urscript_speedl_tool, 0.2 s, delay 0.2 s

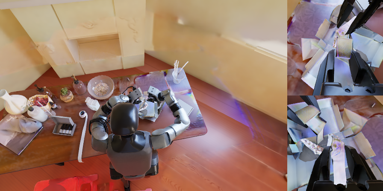R 50 987 536, -66 71 23, 35 2 94, 23. L -13 963 510, 62 69 38, 47 7 -88, 22. Camera 1115, 1 87 49, 100 -1 0

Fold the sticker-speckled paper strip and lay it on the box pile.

speedl(in_tool([-0.011, 0.000, 0.035, -0.10, 0.07, 0.07]), a=5) # right
rq_move(255) # right
speedl(in_tool([-0.040, 0.010, 0.038, 0.14, 0.08, -0.04]), a=5) # left
rq_move(255) # left
